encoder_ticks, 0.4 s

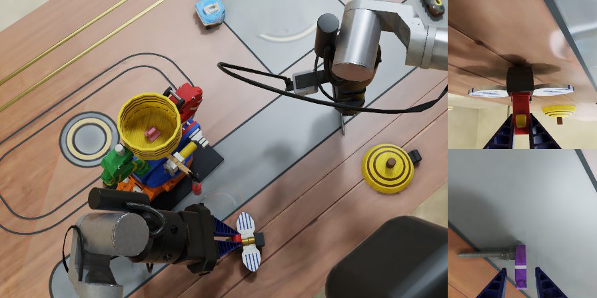R joints -78 -76 69 -93 -89 85 -107, 399 -339 40, 2 -5 -100, 82 -58 5, 28. L joints -56 44 -37 -88 106 88 -17, 310 18 57, -35 -60 -72, 86 -50 0, 15. Camera 142 183 1201, 26 -21 -94, -63 -78 0
1157,1182,2837,986,1032,3010,830,28,1412,2545,1628,1043,3256,3049,1858,15

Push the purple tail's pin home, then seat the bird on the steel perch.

1167,1187,2842,989,1040,2997,830,0,1412,2545,1628,1043,3256,3049,1858,0
